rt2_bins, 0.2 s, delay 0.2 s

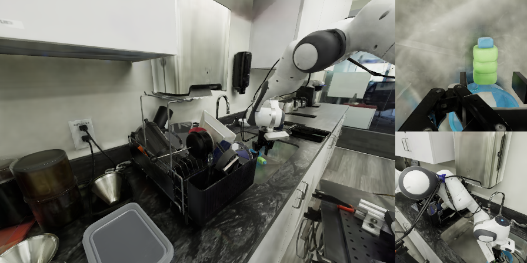R 468 -449 -69, 1 -2 -100, 65 76 -1, 60. Camera 305 480 402, 54 -77 -34, -82 -58 -1

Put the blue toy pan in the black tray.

0 128 128 118 128 128 128 83
